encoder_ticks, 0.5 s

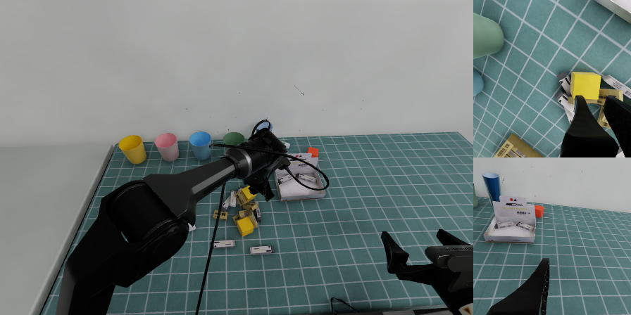R joints -5 1 0 -1 23 -7, 177 -318 177, 93 -10 -35, -5 -99 15, 100. L joints -46 126 -107 17 67 6, 373 -7 86, 23 6 -97, -82 -53 -23, 26. Camera 25 49 603, 66 -3 -75, -3 -100 1
1994,2055,2053,2036,2305,1969,100,1525,3484,833,2237,2807,2111,26

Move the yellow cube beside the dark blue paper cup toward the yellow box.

1994,2055,2053,2036,2305,1969,100,1530,3511,859,2246,2759,2105,48
